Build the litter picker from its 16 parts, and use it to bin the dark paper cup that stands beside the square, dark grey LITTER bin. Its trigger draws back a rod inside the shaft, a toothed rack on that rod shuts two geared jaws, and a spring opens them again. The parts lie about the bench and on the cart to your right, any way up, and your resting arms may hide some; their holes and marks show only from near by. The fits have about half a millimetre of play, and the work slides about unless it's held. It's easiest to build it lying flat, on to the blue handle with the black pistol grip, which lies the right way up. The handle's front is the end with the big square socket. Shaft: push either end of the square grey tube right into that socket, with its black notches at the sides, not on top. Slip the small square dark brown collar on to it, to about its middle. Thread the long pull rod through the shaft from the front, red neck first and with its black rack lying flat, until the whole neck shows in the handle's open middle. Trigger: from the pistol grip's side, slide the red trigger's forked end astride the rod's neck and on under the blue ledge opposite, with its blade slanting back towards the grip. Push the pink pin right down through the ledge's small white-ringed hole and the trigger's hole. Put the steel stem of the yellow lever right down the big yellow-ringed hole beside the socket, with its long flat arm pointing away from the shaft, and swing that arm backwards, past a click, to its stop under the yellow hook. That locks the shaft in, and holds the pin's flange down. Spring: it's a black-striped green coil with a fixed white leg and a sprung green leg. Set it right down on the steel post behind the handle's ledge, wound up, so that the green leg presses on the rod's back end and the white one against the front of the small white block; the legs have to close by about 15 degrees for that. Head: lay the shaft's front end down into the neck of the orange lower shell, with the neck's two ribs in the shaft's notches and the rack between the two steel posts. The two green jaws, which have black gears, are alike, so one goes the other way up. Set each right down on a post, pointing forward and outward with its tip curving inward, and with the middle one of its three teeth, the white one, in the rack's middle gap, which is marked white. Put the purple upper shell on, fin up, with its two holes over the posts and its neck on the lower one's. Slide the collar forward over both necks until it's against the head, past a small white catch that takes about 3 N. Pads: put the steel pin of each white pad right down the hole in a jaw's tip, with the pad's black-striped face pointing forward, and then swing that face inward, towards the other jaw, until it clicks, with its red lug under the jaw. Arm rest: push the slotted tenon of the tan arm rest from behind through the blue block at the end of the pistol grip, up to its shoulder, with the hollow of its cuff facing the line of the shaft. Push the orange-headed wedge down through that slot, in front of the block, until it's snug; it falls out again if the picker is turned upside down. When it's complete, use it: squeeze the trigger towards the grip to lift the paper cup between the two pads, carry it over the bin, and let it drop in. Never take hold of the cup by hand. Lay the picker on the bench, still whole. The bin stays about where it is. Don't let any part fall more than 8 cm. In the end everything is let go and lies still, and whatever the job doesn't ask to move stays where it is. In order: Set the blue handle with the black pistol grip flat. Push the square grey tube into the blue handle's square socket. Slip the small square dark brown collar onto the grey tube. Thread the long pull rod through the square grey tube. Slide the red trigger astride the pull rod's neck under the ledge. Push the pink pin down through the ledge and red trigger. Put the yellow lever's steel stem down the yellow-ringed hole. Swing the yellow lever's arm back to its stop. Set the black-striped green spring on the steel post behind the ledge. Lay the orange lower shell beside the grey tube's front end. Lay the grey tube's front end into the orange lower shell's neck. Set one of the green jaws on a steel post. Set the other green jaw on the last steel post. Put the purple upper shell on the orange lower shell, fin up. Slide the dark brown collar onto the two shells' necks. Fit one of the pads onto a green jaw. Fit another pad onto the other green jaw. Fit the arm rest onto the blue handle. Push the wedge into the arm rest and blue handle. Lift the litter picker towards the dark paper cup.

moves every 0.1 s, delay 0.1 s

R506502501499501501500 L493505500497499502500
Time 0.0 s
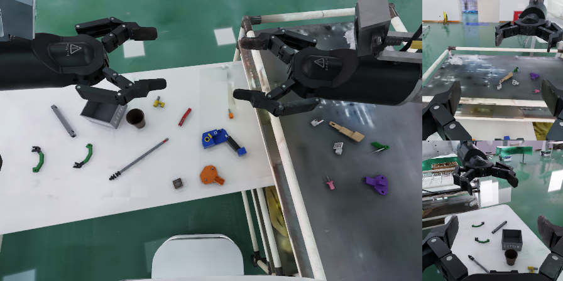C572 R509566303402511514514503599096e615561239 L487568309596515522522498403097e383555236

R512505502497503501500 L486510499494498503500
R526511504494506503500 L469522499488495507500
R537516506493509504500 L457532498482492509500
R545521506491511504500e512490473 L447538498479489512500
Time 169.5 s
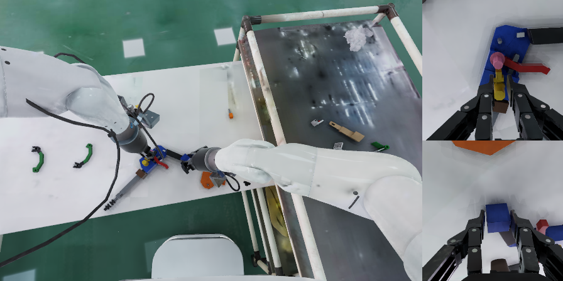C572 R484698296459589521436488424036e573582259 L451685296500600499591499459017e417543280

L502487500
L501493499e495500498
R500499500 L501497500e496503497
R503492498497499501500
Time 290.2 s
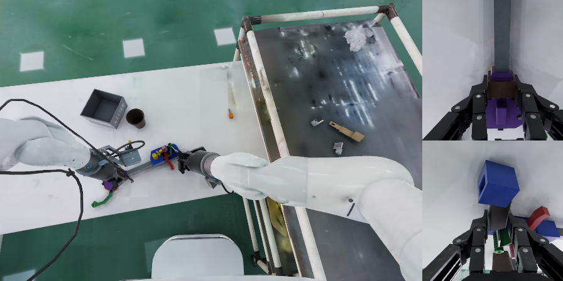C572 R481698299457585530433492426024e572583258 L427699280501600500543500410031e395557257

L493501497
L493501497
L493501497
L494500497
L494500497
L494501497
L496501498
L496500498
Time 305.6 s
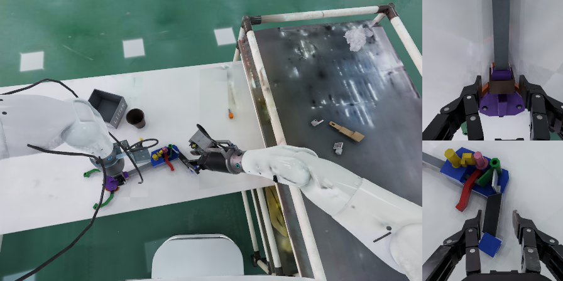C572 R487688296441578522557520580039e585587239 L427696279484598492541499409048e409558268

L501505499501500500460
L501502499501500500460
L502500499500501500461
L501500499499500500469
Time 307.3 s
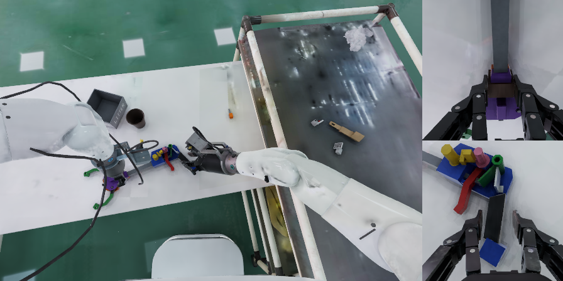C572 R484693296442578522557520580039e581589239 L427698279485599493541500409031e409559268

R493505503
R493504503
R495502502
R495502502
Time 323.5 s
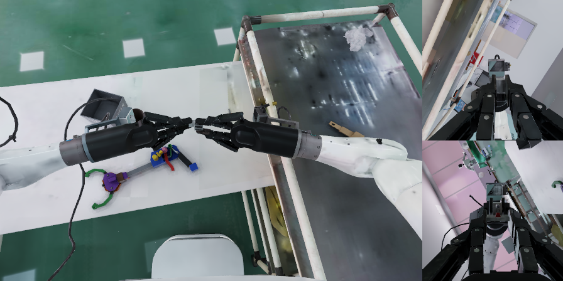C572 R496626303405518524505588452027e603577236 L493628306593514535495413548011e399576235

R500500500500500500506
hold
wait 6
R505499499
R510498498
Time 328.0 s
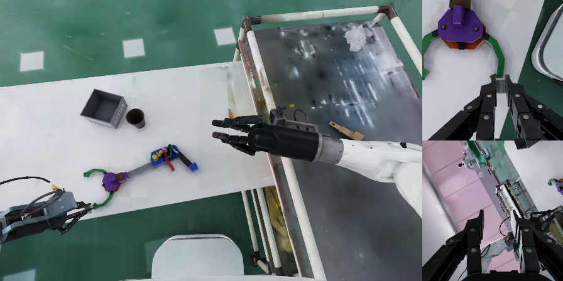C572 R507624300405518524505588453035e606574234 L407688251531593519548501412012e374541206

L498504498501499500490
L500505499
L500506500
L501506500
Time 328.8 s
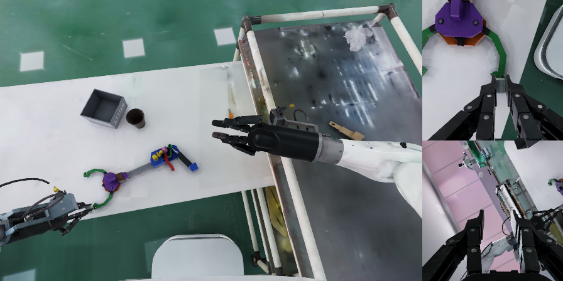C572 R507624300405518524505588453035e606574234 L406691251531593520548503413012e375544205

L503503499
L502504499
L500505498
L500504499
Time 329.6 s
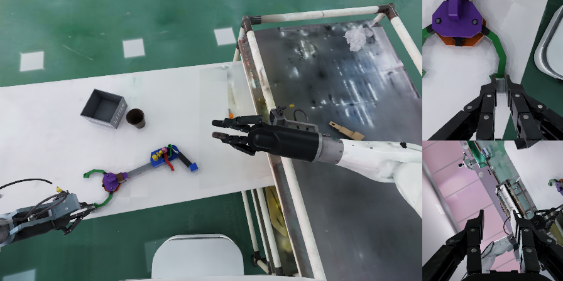C572 R507624300405518524505588453035e606574234 L407693251531593520548503412012e376547205

L500500500
L500500500
hold
hold
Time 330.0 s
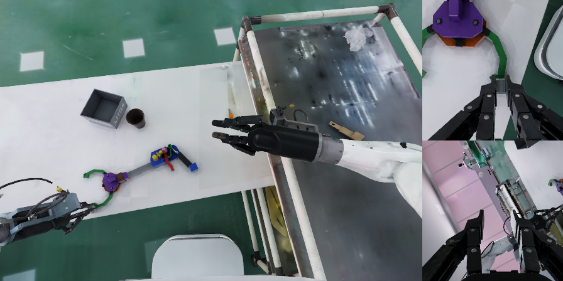C572 R507624300405518524505588453035e606574234 L407693251531593520549502413011e376547206

hold
L500500499500507500490
L500500499500515500490
L500501499500517500490
L502501499500517500490
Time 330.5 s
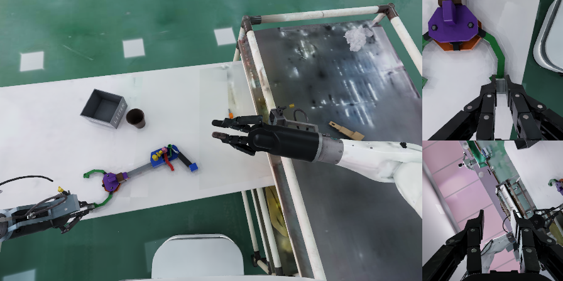C572 R507624300405518524505588453035e606574234 L406693251533593516536503407011e377548208

L502501498499517499490
L501501499499517499490
L501501499499517500490
L502500498500517500490
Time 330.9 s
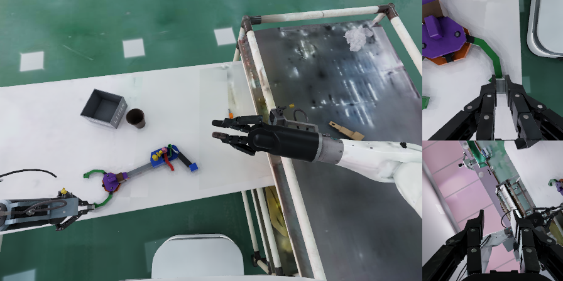C572 R507624300405518524505588453035e606574234 L406693251536593507512503401011e378552214

L502500498500517500490
L501501498499517500490
L501501499499518500490
L502501498499517499490
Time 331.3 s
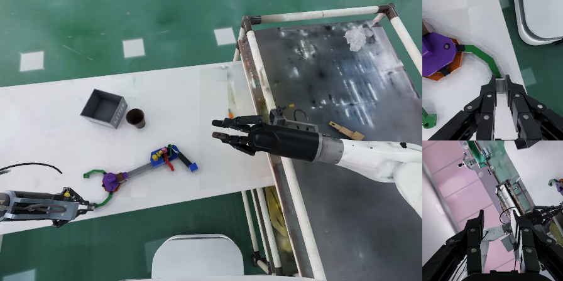C572 R507624300405518524505588453035e606574234 L406693251536593498487503401011e380555221

L502500498500517499490
L502500498499517500490
L501500499499517500490
L501501499499518500490
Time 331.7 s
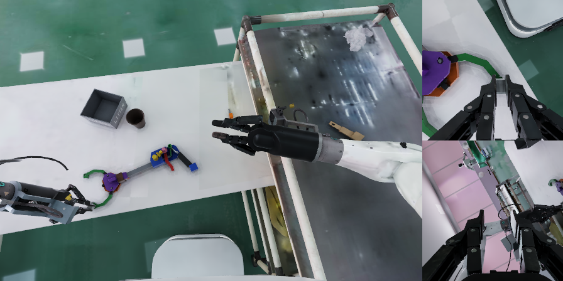C572 R507624300405518524505588453035e606574234 L406693251535593489462503407011e383558229

L502501498500517500490
L502500498500517500490
L501500498499518500490
L501500499499518500490
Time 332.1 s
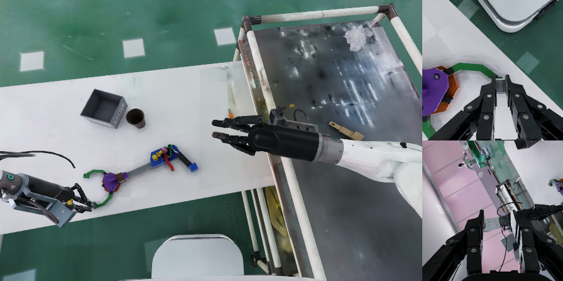C572 R507624300405518524505588453035e606574234 L406693251531593481441503420011e385560235

L501501499499513500490
L501500499500509500490
L501500499500504500490
L500500500500500500490
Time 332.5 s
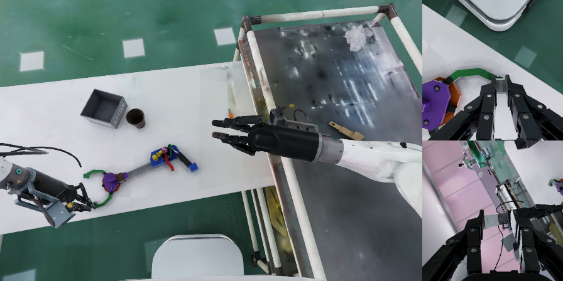C572 R507624300405518524505588453035e606574234 L406693251527593475428502431011e388561240

L500500500500500500490
hold
hold
L500500500500500500514
L500499500500500500508
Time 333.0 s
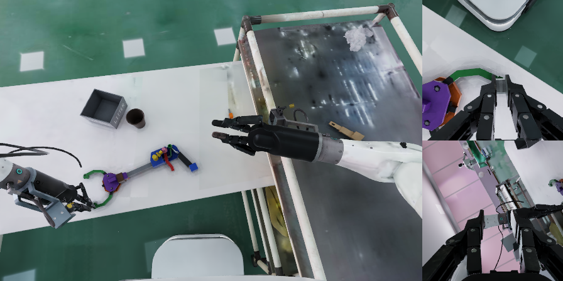C572 R507624300405518524505588453035e606574234 L406693251527593475428502431012e388561240

L500499500500500500506
hold
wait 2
R507502500500499498500 L499496501
R515504500500499496500 L498491502
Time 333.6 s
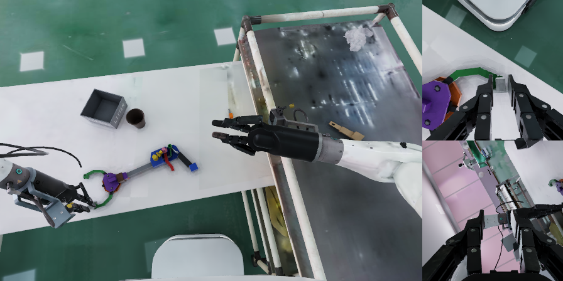C572 R507624300405518524505588453035e607573235 L406693251527593475428502431019e387560240

R527508501501499493500 L496486503
R534510500501499491500 L495484504
R535510501501500490500 L495484504
R535509500501500490500 L497488503
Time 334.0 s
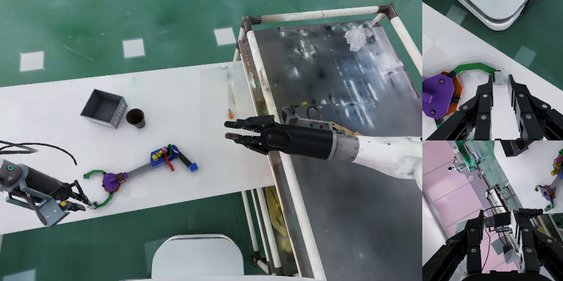C572 R517627301407527523514588454035e611569235 L404687252526593475428502431019e385557240

R538511500501499489500 L498491502
R539511501501499489500 L500493502
R527506501501500493500 L500495501
R526507500501500493500 L501498500
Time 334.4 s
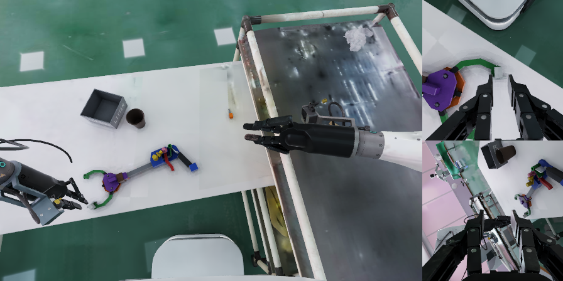C572 R530630301411539523526586455035e616562235 L403684253526593476428502431019e384555240

R531509499501499491500
R538510500501500489500
R527506501501500493500
R527507500500500493500
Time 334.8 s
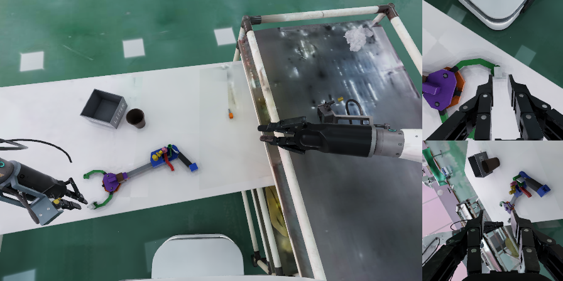C572 R542633302416548524535583457035e619557234 L403684253526593475428502431019e384555240

R531509499500500491500
R538510501501500489500
R527507501501500493500
R526506501501500493500
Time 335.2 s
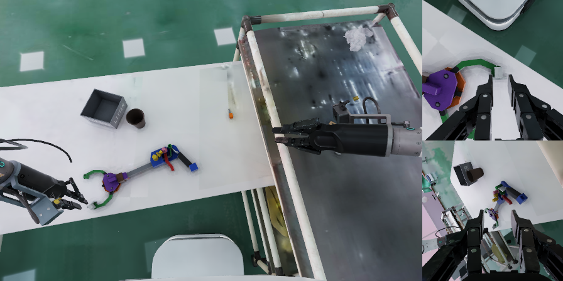C572 R554637302422558524545579458035e621552234 L403684253527593475428502431019e384555240

R530509499500500491500
R538510501500500489500
R527506501500500493500
R526506501501500494500
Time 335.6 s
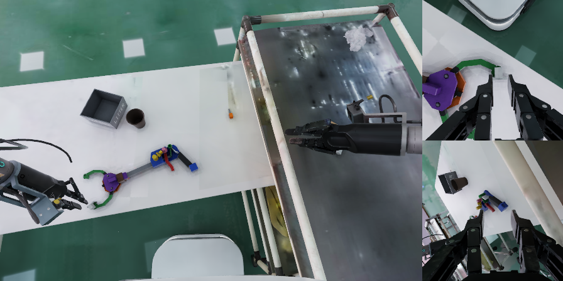C572 R565640302429566525554573458034e623549234 L403684253527593475428502431019e384555240

R531510499501500492500
R537512500500501490500e505486498
R526507501500501492500e504489499
R527505504501501493500
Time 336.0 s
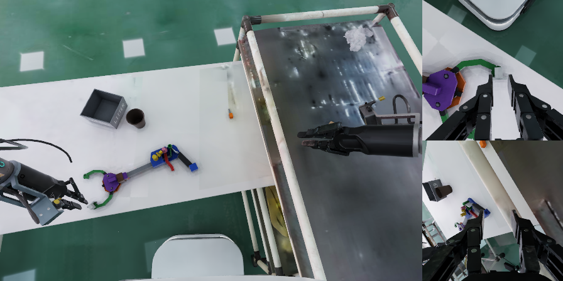C572 R576644302437573525561567458034e624546234 L403684253527593475428502431019e384555240

R532509502501500491500
R537513500500501490500
R525507501500501493500
R527508500500501493500
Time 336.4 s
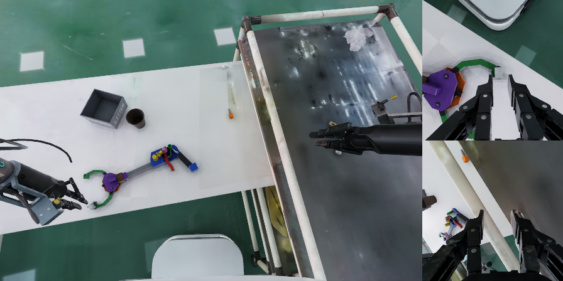C572 R588647303446580527568560459034e625543233 L403684253527593475428502431019e384555240

R532511500501500491500
R538513501501501490500
R526509500500501493500
R526509499499501493500
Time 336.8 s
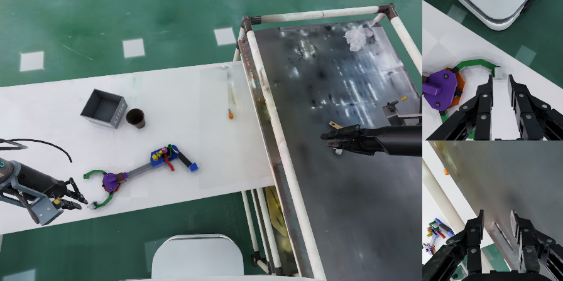C572 R600651304455585528574553459034e625542232 L403684253527593475428502431019e384555240

R531510500500501492500
R537512501500501490500
R526509500500501493500
R522507501500501494500
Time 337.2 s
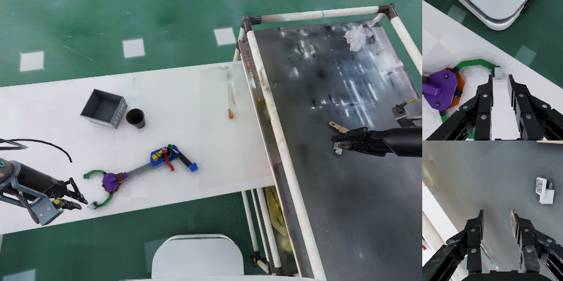C572 R612655304465589528579544458034e625541232 L403684253527593475428502431019e384555240

R522507500500500494500
R523508499500500494500
R518506500500501495500
R514505500500501496500
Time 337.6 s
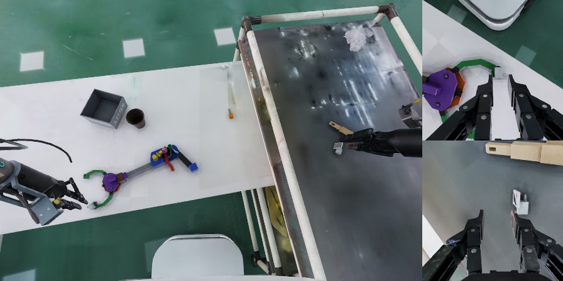C572 R620658304473592529582538457034e626541232 L403684253527593475428502431019e384555240

R511505498
R510504498499500498500
R506504499499500498500
R504503501
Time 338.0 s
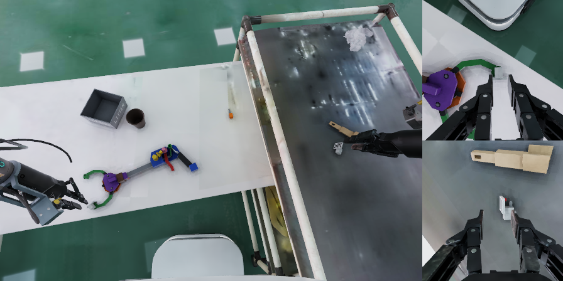C572 R625659304477593529583535457034e625541233 L403684253527593475428502431019e384555240

R506503500500500498500
R506503499
R504502499500500498500
R502502498
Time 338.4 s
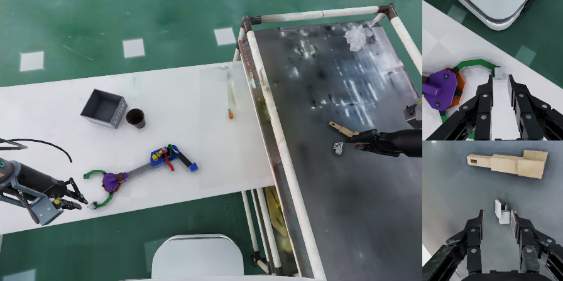C572 R627660305478593529584533457034e625541233 L403684253527593475428502431019e384555240

R500501498
R502501497
R501501499
hold
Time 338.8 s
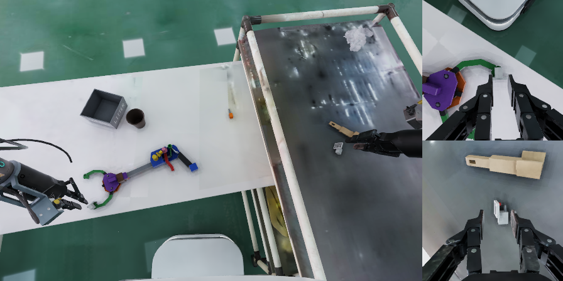C572 R627660305479593530584532457034e626541232 L403684253527593475428502431019e384555240

hold
hold
hold
R498505501500501500483
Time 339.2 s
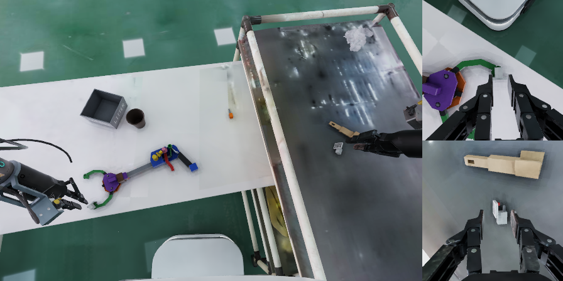C572 R628661304480593529584532457034e625541232 L403684253527593475428502431019e384555240

R498511503499501500483
R497514503499500500488
R495512505
R495510505
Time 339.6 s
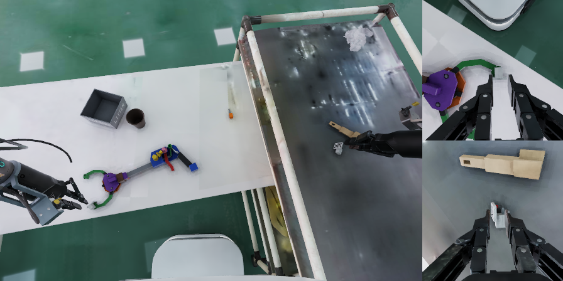C572 R627664305480594529584532455018e624543234 L403684253527593475428502431019e384555240

R498508503
R499506502
R499506502
R498507503
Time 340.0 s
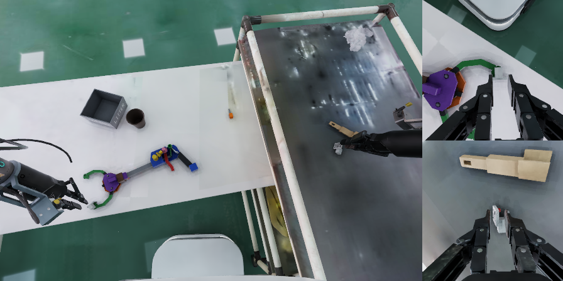C572 R626667306480594529584532456018e623545236 L403684253527593475428502431019e384555240

R498508503
R499506502
R500503501500500500482
R500500500501500500482
